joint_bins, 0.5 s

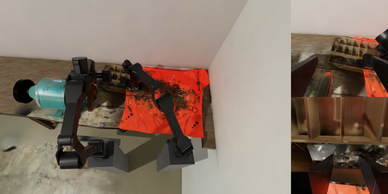R joints 33 138 118 -63 0 46, 418 42 30, 12 7 -99, -21 -97 -10, 39. L joints -1 70 75 -43 0 1, 355 225 291, 78 -2 -62, -3 -100 -1, 86. Camera -135 -14 924, 48 -2 -88, -3 -100 1

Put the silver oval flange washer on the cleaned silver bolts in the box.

128 127 128 128 128 129 156 128 128 128 128 128 128 255
